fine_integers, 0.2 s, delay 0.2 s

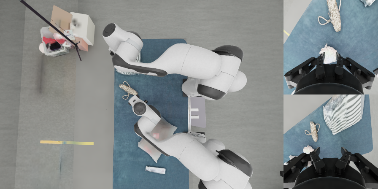R 524 -368 303, -23 11 -97, -46 -89 0, 75. L 459 -67 153, 0 0 -100, -71 -70 0, 40. Camera 449 -99 1078, 0 -7 -100, -100 -3 0
52418,-36767,30305,-29754,7173,3898,7483,45937,-6665,15292,28962,-12120,-36,3971

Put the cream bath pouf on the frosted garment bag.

52418,-36768,30306,-29761,7174,3901,7466,43345,-3265,11186,28942,-12149,5,3966
